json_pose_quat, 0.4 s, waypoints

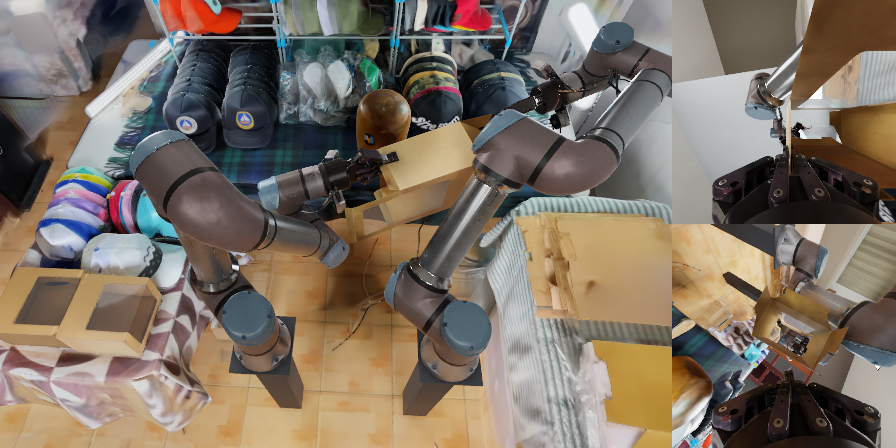R 509 -344 377, -36 91 -17, -57 -7 82, 0. L 340 -72 402, 32 -94 11, 14 -7 -99, 3. Camera -346 7 1198, 53 5 -85, 5 -100 -2
{"right": {"position": [0.509, -0.344, 0.377], "rotation": [0.069, -0.358, 0.677, 0.639], "gripper": 0.000}, "left": {"position": [0.340, -0.072, 0.402], "rotation": [0.163, -0.070, 0.663, -0.727], "gripper": 0.003}}

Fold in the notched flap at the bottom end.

{"right": {"position": [0.528, -0.318, 0.349], "rotation": [-0.078, -0.187, 0.730, 0.653]}, "left": {"position": [0.348, -0.045, 0.393], "rotation": [0.171, -0.043, 0.661, -0.729], "gripper": 0.000}}
